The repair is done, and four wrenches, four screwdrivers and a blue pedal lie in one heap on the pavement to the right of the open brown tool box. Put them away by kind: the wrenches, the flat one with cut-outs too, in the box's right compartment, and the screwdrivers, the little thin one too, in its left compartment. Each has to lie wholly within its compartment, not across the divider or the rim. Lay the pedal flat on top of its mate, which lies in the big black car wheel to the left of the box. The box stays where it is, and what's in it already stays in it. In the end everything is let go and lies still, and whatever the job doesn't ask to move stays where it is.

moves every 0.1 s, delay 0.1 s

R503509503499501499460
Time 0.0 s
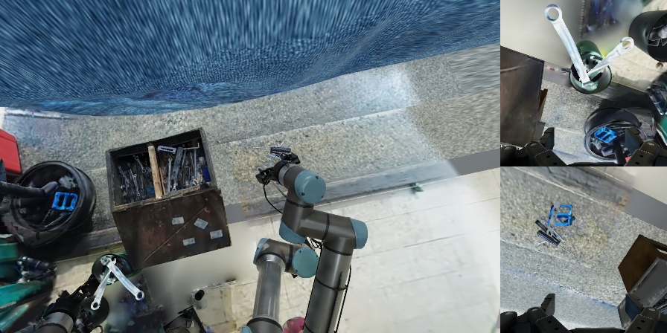C576 R520733310473587542416500445087 L364734210473588540415499447087

R506519507498501499460
R513539514496504497460
R518557521493506496490
R523574527490508495462
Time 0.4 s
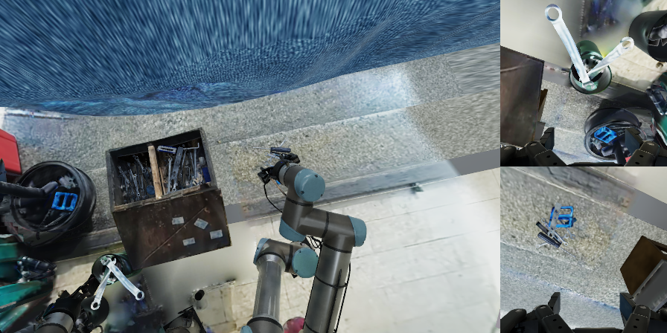C576 R521737311475588541416501446069 L364734210473588540415499447087

R527585531487510493476
R529593533485512492490
R531597534483514492491
R531598534482515492500
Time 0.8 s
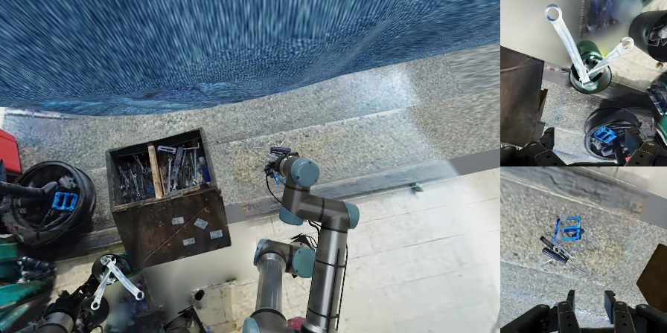C576 R527756319482592534412500453039 L364734210473588540415499447087

R531599534481515492500
R531599534481515492500
R531599534482514493500
R529592532484512494500
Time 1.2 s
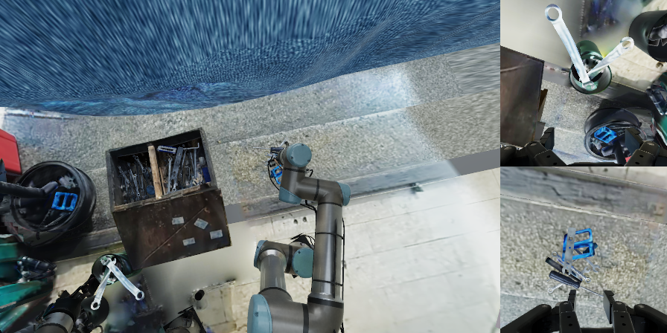C576 R535780327492598521407500464038 L364734210473588540415499447087

R526585529486510495500
R521569523490508497500
R517555518492506498500
R512540513495504499500
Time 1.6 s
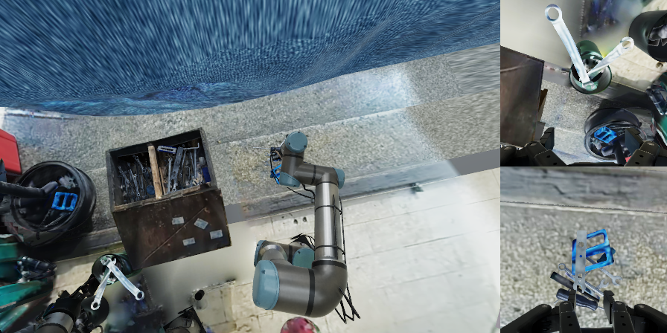C576 R541800334497600509404500473038 L364734210473588540415499447087

R509528509497503499500
R506518505
R504511503
R502506501
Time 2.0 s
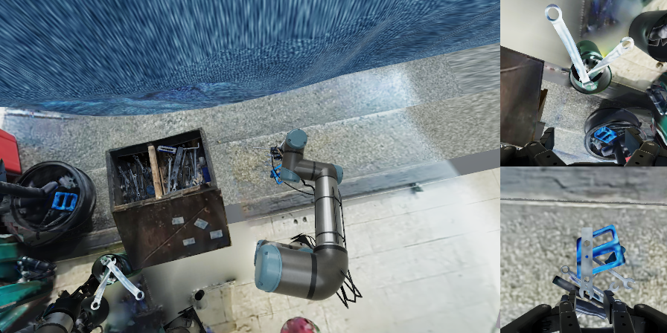C576 R544807337498600506403500476038 L364734210473588540415499447087

R501503501
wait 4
R500510500501500501500
R500519500502500501500
R499534500503500501500
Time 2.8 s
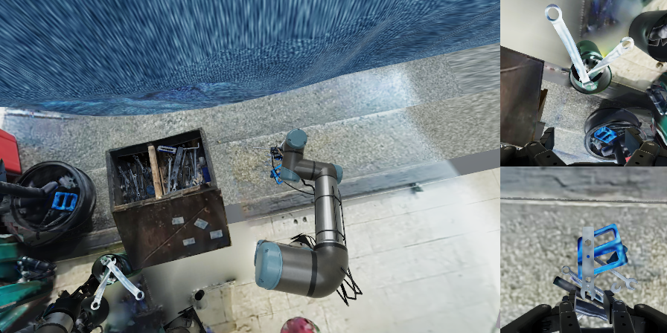C576 R544809338499600507403500476038 L364734210473588540415499447087

R499547500504500501500
R499548501503500501500
R499546501
R499536501
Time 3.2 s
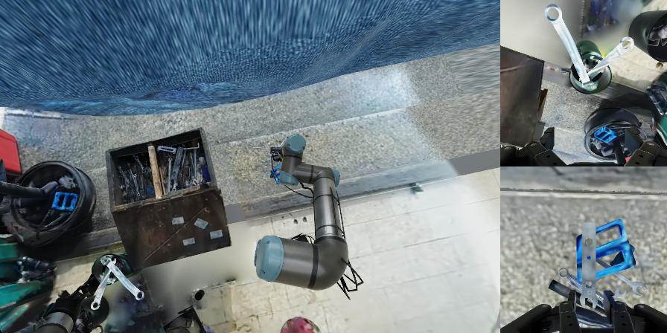C576 R544818338498600509403500476038 L364734210473588540415499447087

R499528501
R499520501
R499514500
R499509500500500500461
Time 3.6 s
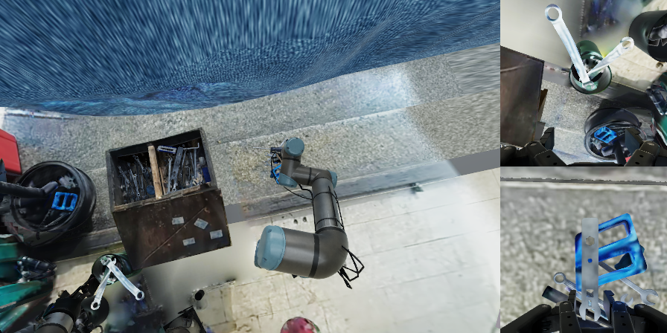C576 R544826338498599510403500476038 L364734210473588540415499447087

R499506499500500500461
R499503499500500500461
R500502499
R500501499500500500473
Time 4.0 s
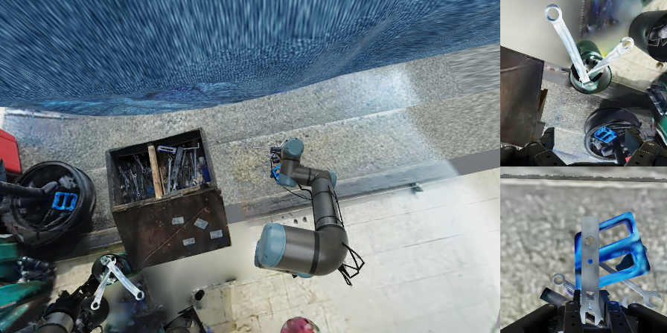C576 R544827338498599510403500476020 L364734210473588540415499447087

R500501499500500500486
R500493499
R500485500
R499464499
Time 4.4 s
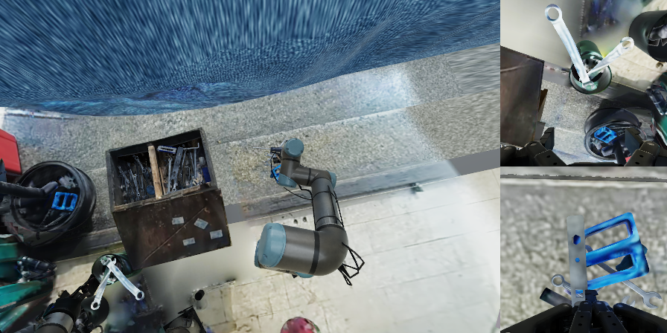C576 R544827338498600510403500476000 L364734210473588540415499447087

R499444500
R489424499
R479409497499500500500
R465410494497502499500
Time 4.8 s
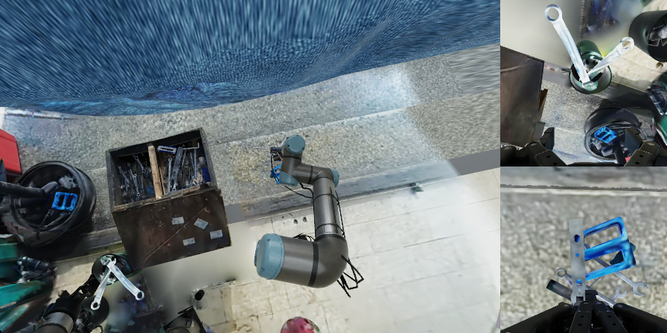C576 R543816338498600510403500476000 L364734210473588540415499447087

R454414491496503499500
R455431491496503499500
R458446491496503499500
R468462493497502499500
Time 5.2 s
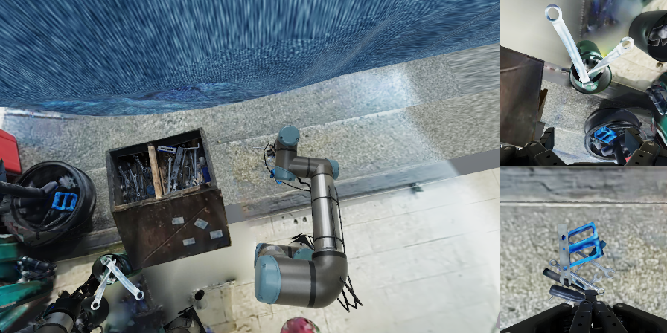C576 R534796337498600507402500478000 L364734210473588540415499447087

R476473495
R485483496
R491490498
R495494499
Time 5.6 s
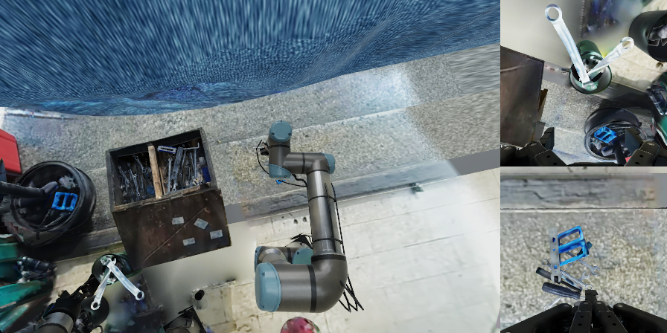C576 R527789336499600505402500480000 L364734210473588540415499447087

R498497499
R499498499
hold
hold
R499505505500493500520
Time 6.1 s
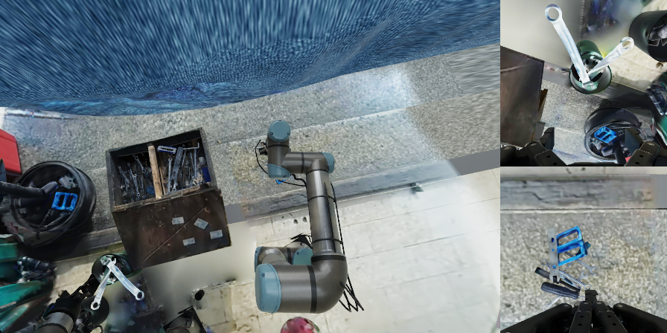C576 R527788335499600505402500480000 L364734210473588540415499447087

R498512510500487500520
R497522518499472500520
R496530525499460500520
R496535529498449500510
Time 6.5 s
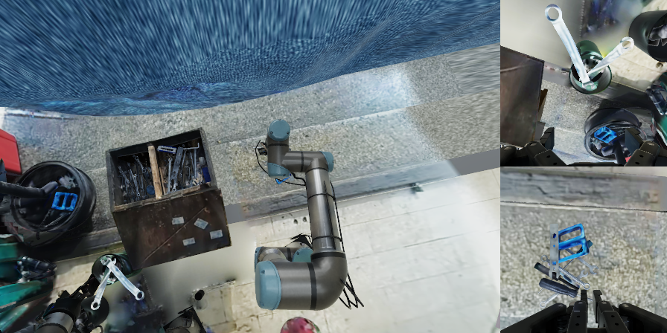C576 R526791338499600504406500466020 L364734210473588540415499447087

R496537530498442499500
R496538531498438499500
R496539531498436498500
R496538530499438498500
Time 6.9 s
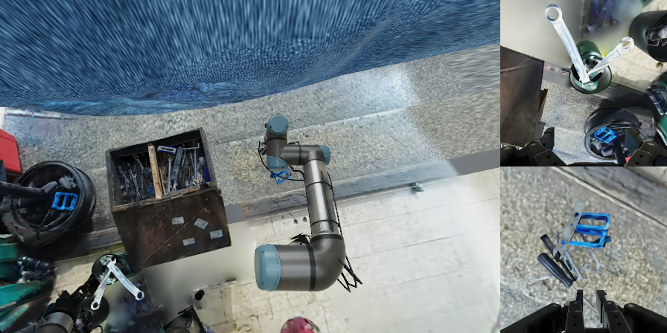C576 R525799344498600502428500430020 L364734210473588540415499447087

R496538530499441498500
R496534527499451499500
R497530524499460499500
R497524519499471499500
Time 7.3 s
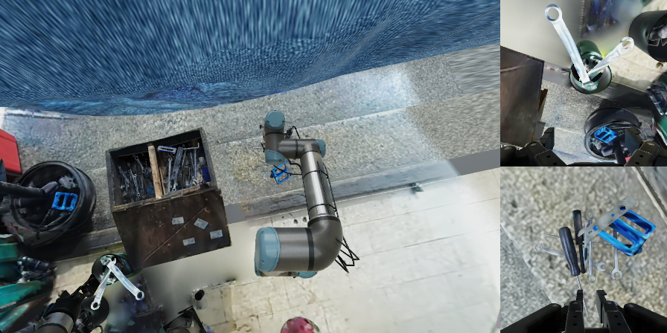C576 R524807351499600500469500405020 L364734210473588540415499447087

R498519515500479499500
R499512510500487499500
R499508506500493500500
R500504503500496500500
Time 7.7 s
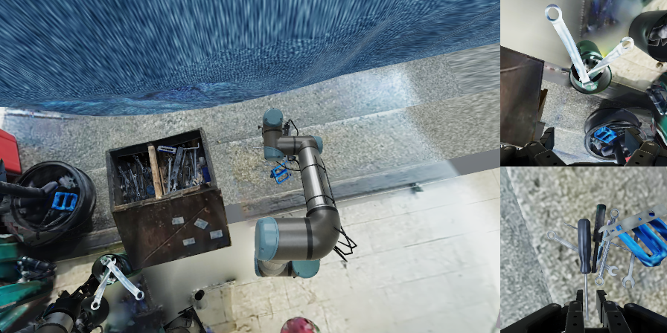C576 R524812355500600500489500401020 L364734210473588540415499447087

R500503502
hold
hold
hold
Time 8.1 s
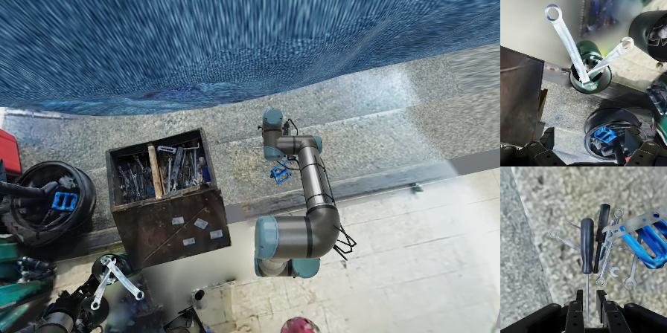C576 R524813356500600500491500400020 L364734210473588540415499447087

hold
R500510500
R500519500
R500535499
R500549498
R500551498
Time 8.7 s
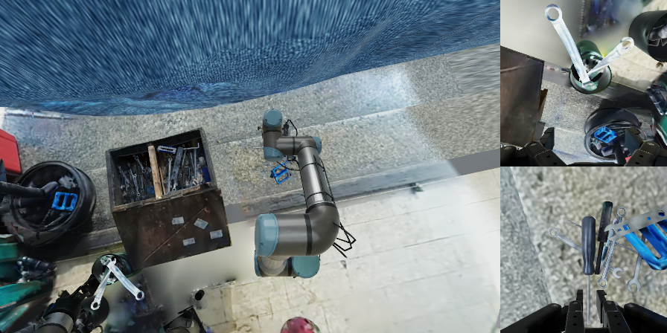C576 R524817356500600500492500400020 L364734210473588540415499447087

R500549498
R500539498
R500530498
R500521498
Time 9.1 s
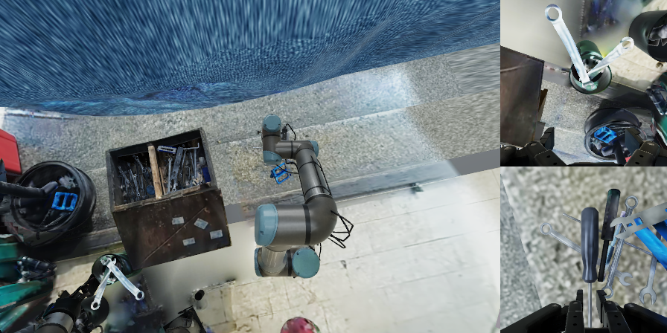C576 R524828356500600500492500400020 L364734210473588540415499447087

R500515498
R500510499500500500480
R500506499500500500480
R500504499500500500480
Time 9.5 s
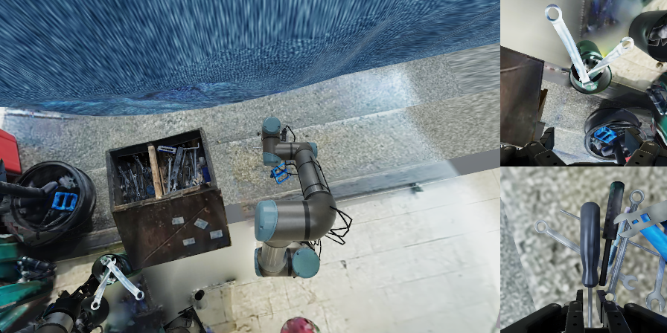C576 R524832356500600500492500400020 L364734210473588540415499447087

R500502499
R500501499500500500490
R500501499500500500494
R500494498500500500494
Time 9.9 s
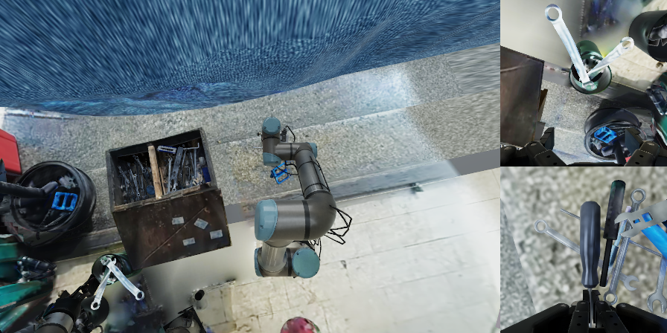C576 R524833356500600500492500400006 L364734210473588540415499447087

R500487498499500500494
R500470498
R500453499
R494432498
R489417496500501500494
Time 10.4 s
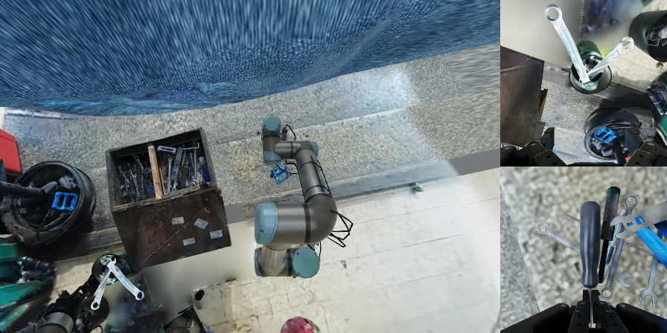C576 R524827355500600499492499400006 L364734210473588540415499447087

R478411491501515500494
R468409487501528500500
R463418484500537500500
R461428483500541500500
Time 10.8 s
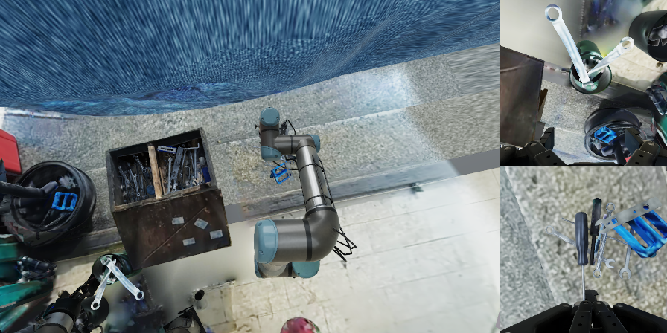C576 R518805354500600500478500402000 L364734210473588540415499447087

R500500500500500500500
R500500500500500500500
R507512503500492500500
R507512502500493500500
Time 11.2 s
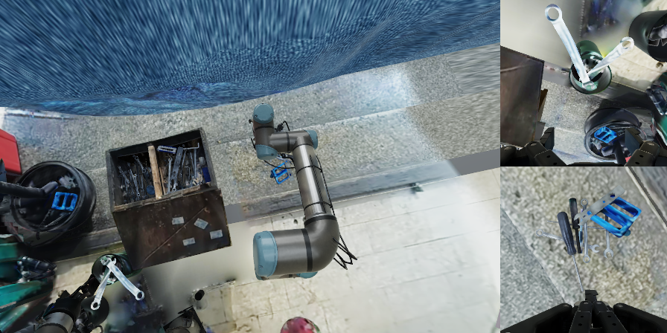C576 R515798353500600500466500406000 L364734210473588540415499447087

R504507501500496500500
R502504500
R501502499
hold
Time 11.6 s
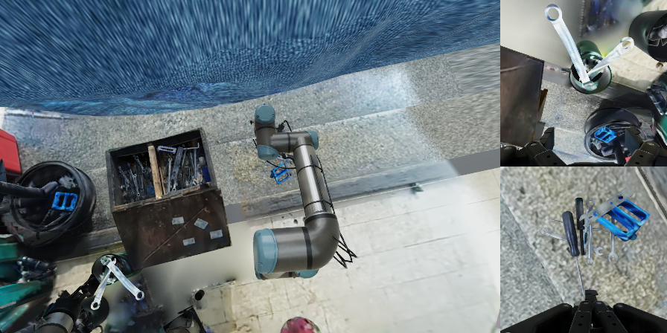C576 R515800353500600500469500405000 L364734210473588540415499447087

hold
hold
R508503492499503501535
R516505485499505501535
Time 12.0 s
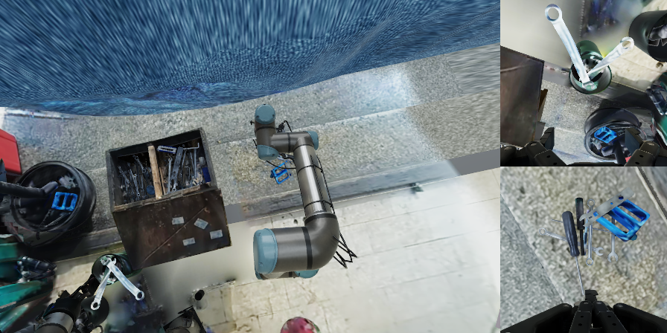C576 R516800353500600500469500405000 L364734210473588540415499447087

R533509470498514503535
R547513457497522505535
R561517444497533508524
R569520435496541510510
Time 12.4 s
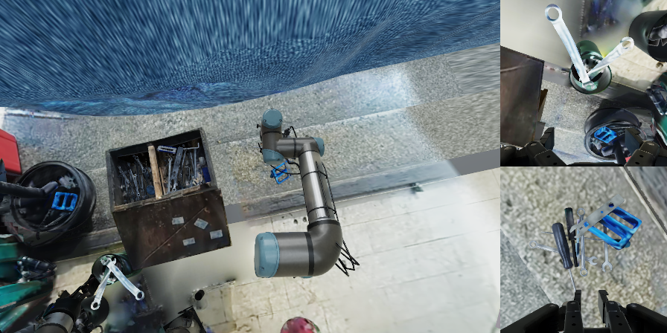C576 R523802347497600498460497408030 L364734210473588540415499447087

R574522430497547512500
R576523428498550512500
R572522431499545512500
R567520436500540510500
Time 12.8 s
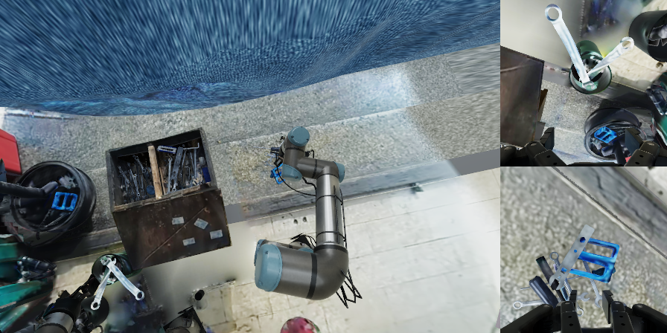C576 R543808329486599499427489432035 L364734210473588540415499447087

R554516448500531508500
R543513458500523506500
R530509470500515504500
R521507479500510502500
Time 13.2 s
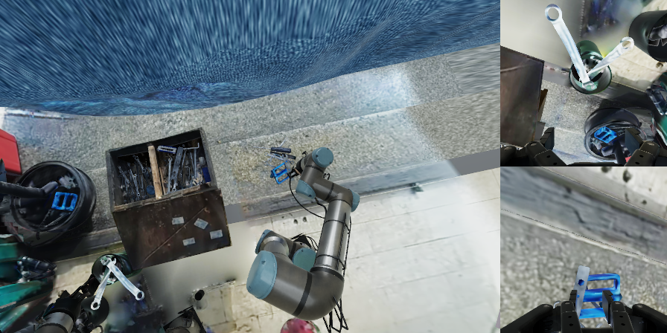C576 R555812317480598503414484451035 L364734210473588540415499447087

R513504487500505501500
R508502492500503501500
R504501496
R502500498
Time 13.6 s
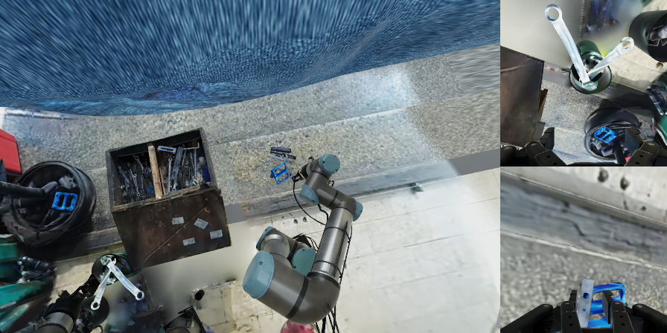C576 R559813314479598504412483456035 L364734210473588540415499447087

hold
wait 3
R498509500
R495519500
R492535502
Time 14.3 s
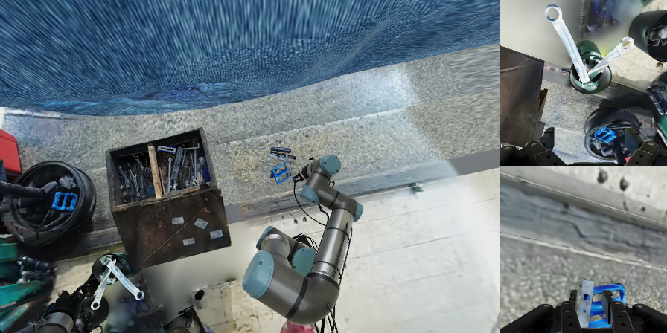C576 R559813313479598504412483457035 L364734210473588540415499447087

R489548502
R488550503
R489547502
R491538502
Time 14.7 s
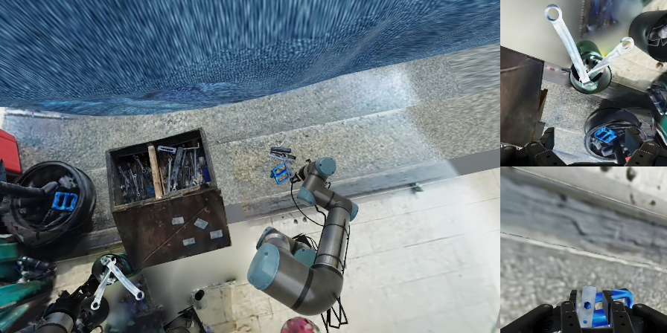C576 R557823314479598504412483457035 L364734210473588540415499447087

R493530501
R495521501
R496515500
R497510500501500500464
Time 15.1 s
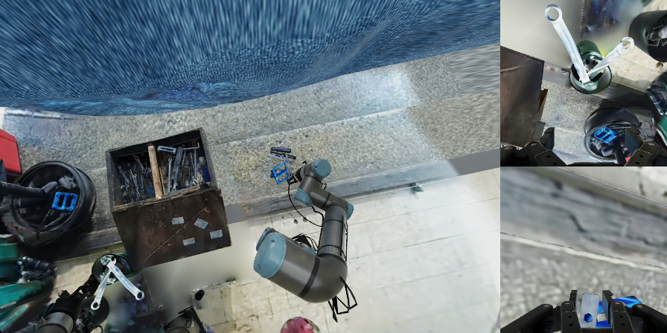C576 R555831314479598504412483457035 L364734210473588540415499447087

R498506500501500500464
R499503500501500500464
R499502500
R500501500500500500476
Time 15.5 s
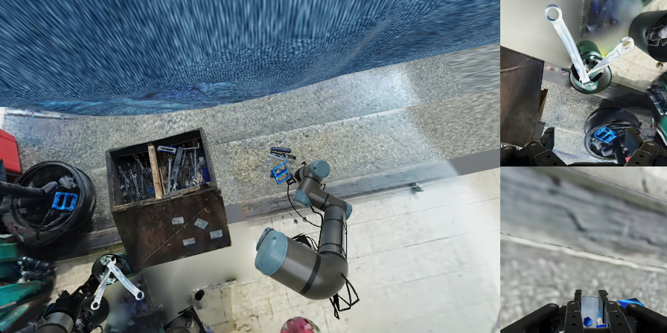C576 R555832314479598505412483457024 L364734210473588540415499447087

R500501500500500500476
R500494500500500500476
R500488500
R500471500
R500456501
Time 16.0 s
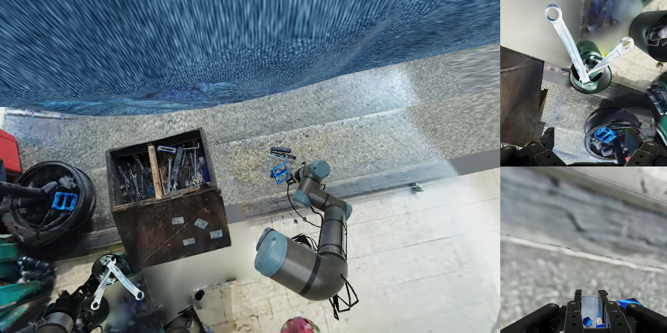C576 R555831314479598505412483457024 L364734210473588540415499447087

R495436501
R490421502
R477413502499503496490
R466410502498506494490
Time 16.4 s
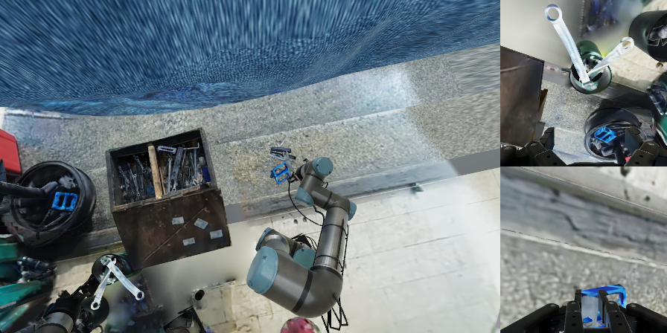C576 R553815314479598505411483457024 L364734210473588540415499447087

R460418502498508491490
R457427501497509491490
R462442501498507492490
R468455501498506494490
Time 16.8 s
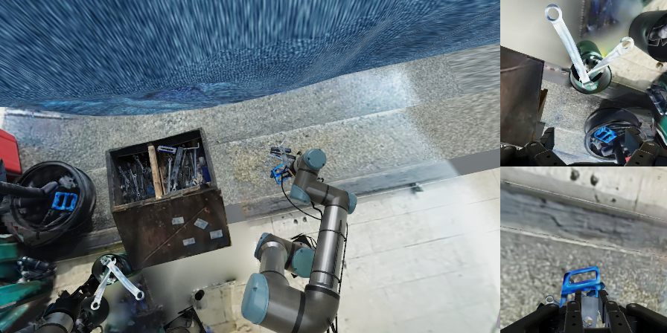C576 R545798315485599504408487462024 L364734210473588540415499447087

R476468501499504496490
R483478501500502497490
R489486501
R494492501
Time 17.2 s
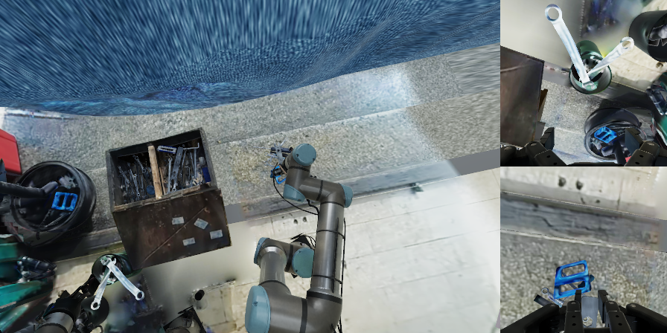C576 R539790315489599503406491466024 L364734210473588540415499447087

R497495501
R499497501
hold
hold
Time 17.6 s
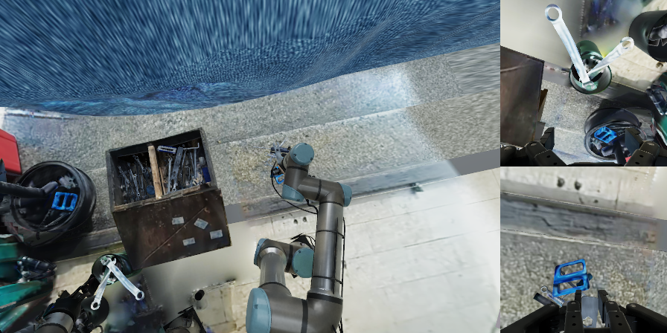C576 R538788315490599504406492466024 L364734210473588540415499447087

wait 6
R494491500
R488482501500501500490
R476462501499502499490
R466445502
R455430503499503498490
